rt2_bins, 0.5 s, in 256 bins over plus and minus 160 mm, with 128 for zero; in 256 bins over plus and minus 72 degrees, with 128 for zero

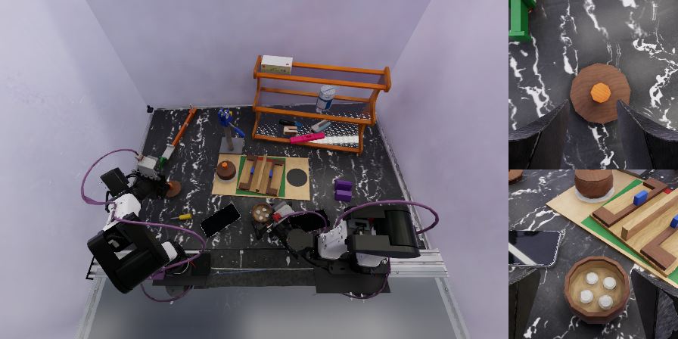R 156 17 82, 78 61 -9, 61 -79 -7, 91. L 280 399 75, 78 -24 -58, -31 -95 -3, 45. Camera -117 18 845, 51 3 -86, 0 -100 -4

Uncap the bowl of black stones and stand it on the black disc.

0 158 160 156 122 132 163 0 164 49 145 119 100 95 18
